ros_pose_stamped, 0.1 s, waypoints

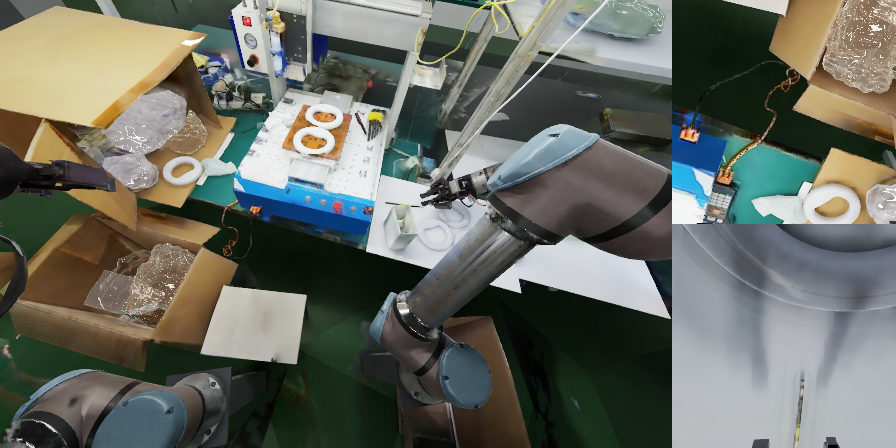R 547 -469 51, 15 71 -68, -98 21 0, 32. L 368 358 424, 49 -2 -87, 1 100 -2, 88. Camera 73 -1 760, 48 -13 -87, -13 -99 8
right_pose: {position: {x: 0.5469, y: -0.4692, z: 0.0507}, orientation: {x: -0.576, y: 0.715, z: 0.251, w: 0.308}}
right_gripper: {position: 0.0316}
left_pose: {position: {x: 0.3680, y: 0.3584, z: 0.4240}, orientation: {x: 0.002, y: 0.967, z: -0.009, w: 0.253}}
left_gripper: {position: 0.0876}

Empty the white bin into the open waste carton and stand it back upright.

right_pose: {position: {x: 0.5464, y: -0.4683, z: 0.0582}, orientation: {x: -0.567, y: 0.722, z: 0.246, w: 0.310}}
right_gripper: {position: 0.0720}
